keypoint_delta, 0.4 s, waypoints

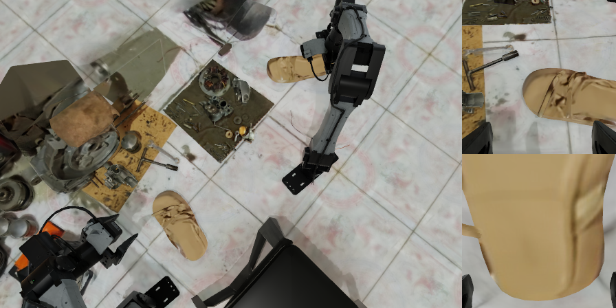R 330 989 616, 1 100 6, -18 -5 98, 98. L -278 849 37, 54 58 60, 73 2 -68, 70. Camera 1036, 0 96 27, 100 0 0

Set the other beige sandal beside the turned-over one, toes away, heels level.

R501524504500502499496498508 L500500500496499503503499497
